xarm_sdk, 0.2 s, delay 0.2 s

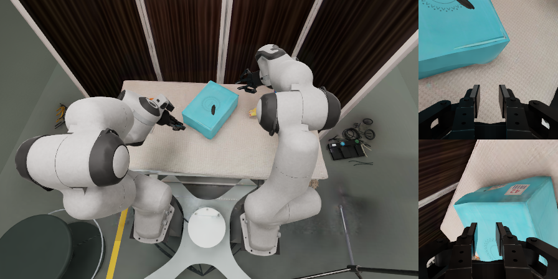R 654 -108 188, 21 68 -70, -63 -45 -63, 22. L 368 169 178, 17 -60 -78, -76 -59 28, 23. Camera -184 -6 1106, 47 3 -88, 10 -99 2
right.set_servo_cartesian([653.8, -108.5, 187.6, -138.1, 19.4, -37.6])
right.set_gripper_position(219)
left.set_servo_cartesian([368.4, 169.4, 178.1, 160.2, -33.6, -41.1])
left.set_gripper_position(230)

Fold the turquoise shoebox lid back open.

right.set_servo_cartesian([709.3, -82.9, 165.0, -129.8, 18.9, -27.5])
right.set_gripper_position(89)
left.set_servo_cartesian([376.9, 153.4, 155.1, 154.0, -37.3, -31.0])
left.set_gripper_position(95)
